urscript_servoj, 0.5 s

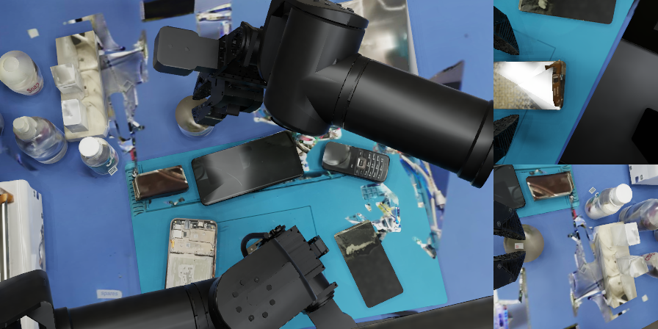R joints -43 -11 68 -72 -8 49 34, 443 56 88, 10 41 -91, 97 -23 0, 16. L joints -29 19 -95 -91 -60 22 -71, 179 -25 11, 1 0 -100, -42 91 0, 75. Camera 162 34 993, 19 -3 -98, -18 -98 0
servoj([-0.7519, -0.1945, 1.1893, -1.2598, -0.1470, 0.8592, 0.6018]) # right
rq_move(212) # right
servoj([-0.5059, 0.3242, -1.6657, -1.5928, -1.0385, 0.3826, -1.2433]) # left
rq_move(53) # left

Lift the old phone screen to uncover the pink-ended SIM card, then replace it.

rq_move(211) # right
servoj([-0.5182, 0.4229, -1.6604, -1.7440, -1.0539, 0.4008, -1.2959]) # left
rq_move(124) # left
